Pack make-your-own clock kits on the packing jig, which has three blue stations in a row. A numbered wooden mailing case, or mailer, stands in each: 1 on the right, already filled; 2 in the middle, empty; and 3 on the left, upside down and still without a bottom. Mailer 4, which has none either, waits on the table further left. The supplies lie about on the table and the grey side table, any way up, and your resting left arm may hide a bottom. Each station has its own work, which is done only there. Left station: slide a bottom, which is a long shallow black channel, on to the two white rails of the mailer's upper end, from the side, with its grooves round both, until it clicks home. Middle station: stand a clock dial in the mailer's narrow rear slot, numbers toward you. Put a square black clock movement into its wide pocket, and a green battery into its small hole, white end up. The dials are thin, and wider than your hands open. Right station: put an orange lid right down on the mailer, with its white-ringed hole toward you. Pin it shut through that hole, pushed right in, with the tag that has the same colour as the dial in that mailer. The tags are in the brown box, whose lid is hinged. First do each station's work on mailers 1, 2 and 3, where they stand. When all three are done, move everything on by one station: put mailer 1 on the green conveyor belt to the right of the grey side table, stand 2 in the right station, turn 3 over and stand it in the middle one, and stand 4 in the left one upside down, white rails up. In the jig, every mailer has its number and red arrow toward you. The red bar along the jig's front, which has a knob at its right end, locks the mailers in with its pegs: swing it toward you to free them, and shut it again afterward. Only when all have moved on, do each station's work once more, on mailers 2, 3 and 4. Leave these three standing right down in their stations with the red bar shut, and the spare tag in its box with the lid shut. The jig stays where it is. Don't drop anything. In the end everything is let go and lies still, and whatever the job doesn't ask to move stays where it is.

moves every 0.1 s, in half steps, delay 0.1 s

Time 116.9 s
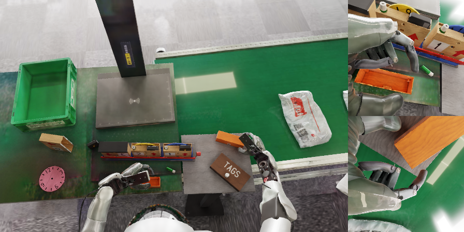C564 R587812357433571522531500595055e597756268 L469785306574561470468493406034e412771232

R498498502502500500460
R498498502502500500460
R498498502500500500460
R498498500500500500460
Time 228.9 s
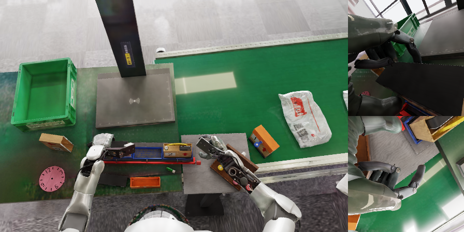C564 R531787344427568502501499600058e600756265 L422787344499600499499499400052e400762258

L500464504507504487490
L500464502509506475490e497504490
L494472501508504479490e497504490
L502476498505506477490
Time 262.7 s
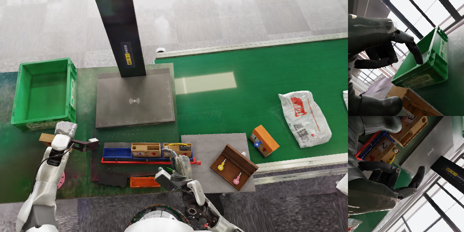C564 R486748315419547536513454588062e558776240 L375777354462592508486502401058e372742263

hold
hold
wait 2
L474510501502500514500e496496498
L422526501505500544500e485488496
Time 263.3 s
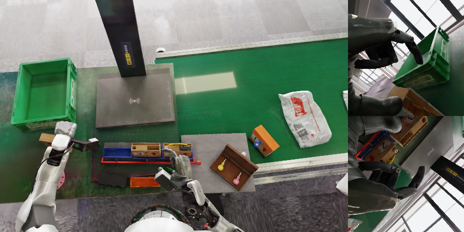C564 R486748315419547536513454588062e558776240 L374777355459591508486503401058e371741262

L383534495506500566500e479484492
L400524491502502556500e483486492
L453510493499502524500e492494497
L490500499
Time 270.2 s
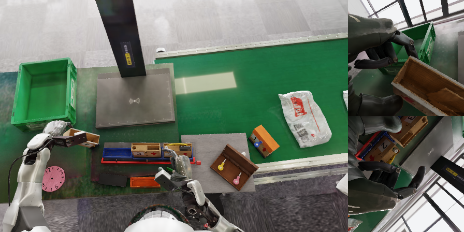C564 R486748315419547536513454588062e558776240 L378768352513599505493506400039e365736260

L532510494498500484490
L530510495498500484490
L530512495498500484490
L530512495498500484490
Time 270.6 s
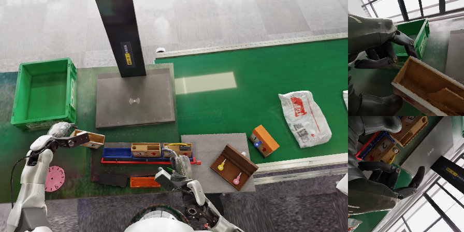C564 R486748315419547536513454588062e558776240 L384770351525597504495506400039e367739260

L532514494498502484490
L532514496498500484490
L530514497498500484490
L520510496499500490490
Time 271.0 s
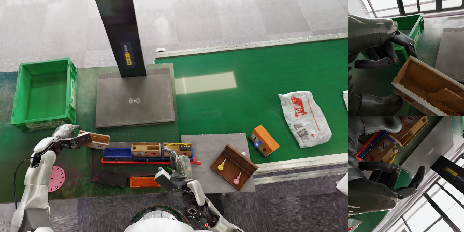C564 R486748315419547536513454588062e558776240 L389772350534594504495506400039e369741259

L520512496499500490490
L526514495498500486490
L529518493496500484490
L527518493496500486490
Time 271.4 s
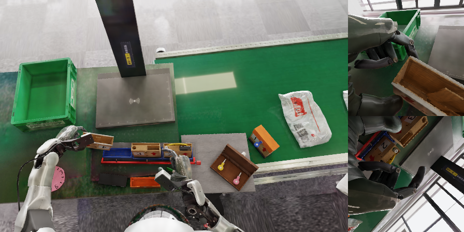C564 R486748315419547536513454588062e558776240 L394774349542591502496505400039e371744258

L528518495498500486490
L526516495498500486490
L523518493498500486490
L523520493498498486490
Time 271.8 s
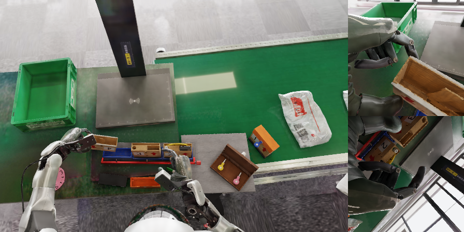C564 R486748315419547536513454588062e558776240 L397777348549587502496504400039e373746257

L525524493496498486490
L523522493496500486490
L522520495498500486490
L520518496499500488490
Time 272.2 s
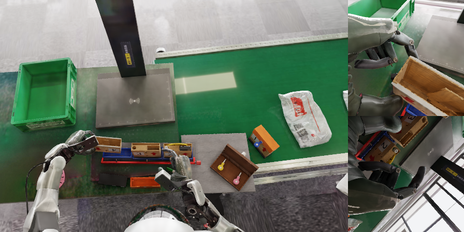C564 R486748315419547536513454588063e558776240 L402781347558582501498503400039e375749257

L519516494497500490490
L514516496497500492490
L510516499499500492490
L510516499499500492490
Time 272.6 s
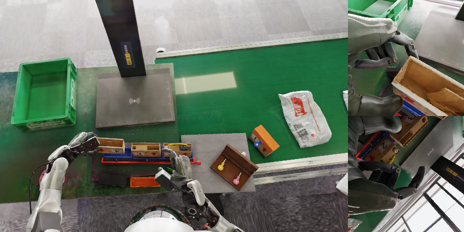C564 R486748315419547536513454588063e558776240 L404784347562579500498502400039e377751256

L510516497497500494490
L510516497497500494490
L510514497
L510514497499500494490
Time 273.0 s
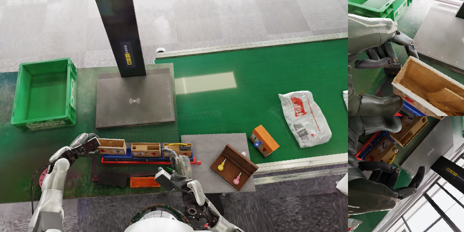C564 R486748315419547536513454588063e558776240 L405786346564576500499501400039e378752257

L508512497
L508512497497500494490
L508510499
L508510499500500496490
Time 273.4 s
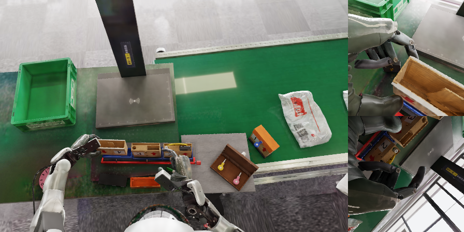C564 R486748315419547536513454588063e558776240 L406788346567575500499500400039e379752256

L508510499500500496490
L510512497499502494490
L510512497
L508510499500500496490
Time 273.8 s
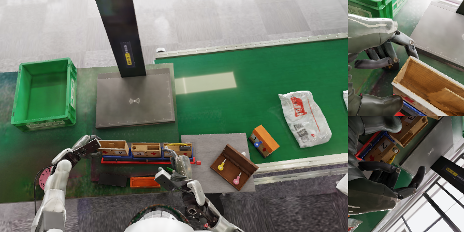C564 R486748315419547536513454588063e558776240 L406790346569573500499500400039e380753257

L508510499500500496490
L508506499
L506504499
L504502500
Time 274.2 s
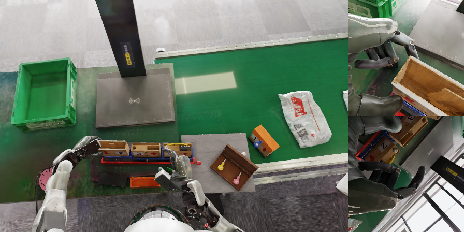C564 R486748315419547536513454588063e558776240 L407791345570572500499500400039e381753257

L504502500
L504500500
L504500500
L504500500
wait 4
L505496507485498506490
L510490517469496512490
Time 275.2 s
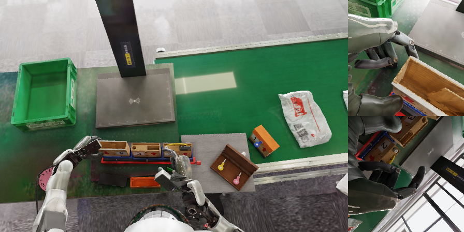C564 R486748315419547536513454588063e558776240 L407792345569572498499497400039e381753258

L508492521475498509490
L504504518484500502490
L499510508490500501490
L505502506
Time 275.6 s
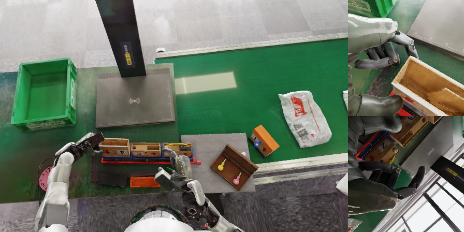C564 R486748315419547536513454588063e558776240 L409792349566574486501481402039e383750264

L510500501
L504508500499500494490
L496512498501500490490
L494512499499500490490
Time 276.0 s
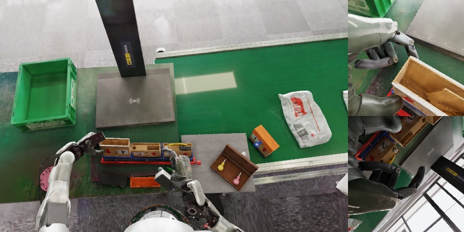C564 R486748315419547536513454588063e558776240 L409793349568572486500481402039e384750265

L498508500499500494490
L500504504502500498490
L501502508504500500490
L500502502508500499490
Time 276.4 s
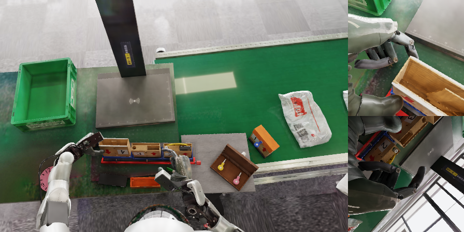C564 R486748315419547536513454588063e558776240 L408794349570570487500482402039e384750266

L499502494510500499490
L499502490512498499490
L499502490512500501490
L499502492510500501490
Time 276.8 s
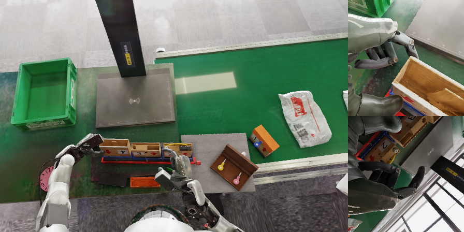C564 R486748315419547536513454588063e558776240 L409794348571570492500489401039e384751263

L499504492508500499490
L497506490510500499490
L497506490510500501490
L499506490510500501490
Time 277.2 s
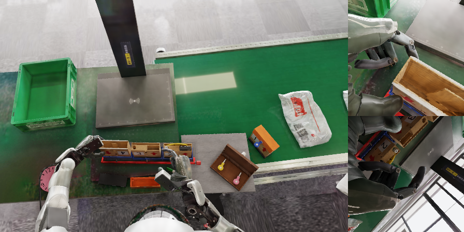C564 R486748315419547536513454588063e558776240 L408795347571570497500496400039e383753260

L497504492
L497504494
L498506496
L498506498
